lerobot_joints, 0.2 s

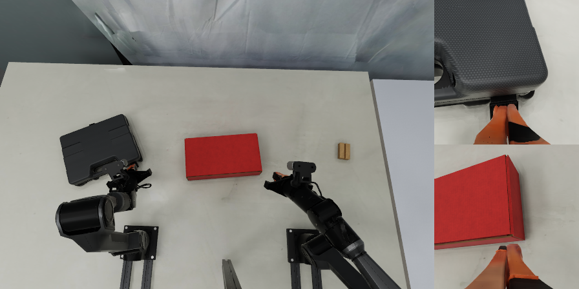R joints 28 53 -26 1 27 34, 214 -171 165, 56 34 -76, 3 -92 -39, 0. L joints 12 98 -8 0 -39 -12, 260 343 37, 70 7 -71, 27 -95 17, 0. Camera 60 22 971, 31 0 -95, 2 -100 0
{"right_j1.pos": 27.9, "right_j2.pos": 53.1, "right_j3.pos": -26.1, "right_j4.pos": 1.4, "right_j5.pos": 27.2, "right_j6.pos": 34.1, "right_grip.pos": 0, "left_j1.pos": 11.9, "left_j2.pos": 97.6, "left_j3.pos": -8.4, "left_j4.pos": -0.3, "left_j5.pos": -39.5, "left_j6.pos": -11.8, "left_grip.pos": 0}

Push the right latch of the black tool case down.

{"right_j1.pos": 27.9, "right_j2.pos": 53.1, "right_j3.pos": -26.1, "right_j4.pos": 1.4, "right_j5.pos": 27.2, "right_j6.pos": 34.1, "right_grip.pos": 0, "left_j1.pos": 12.7, "left_j2.pos": 104.6, "left_j3.pos": -7.3, "left_j4.pos": 0.7, "left_j5.pos": -48.2, "left_j6.pos": -11.8, "left_grip.pos": 0}
